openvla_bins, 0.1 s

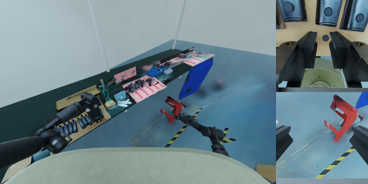R 408 228 885, -1 -4 100, 100 -3 1, 78. L -380 278 871, 0 74 68, 78 -43 47, 18. Base. Camera 820, 0 -73 -68

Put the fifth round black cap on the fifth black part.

128 128 128 128 128 128 255 128 128 128 128 128 128 65 128 128 128
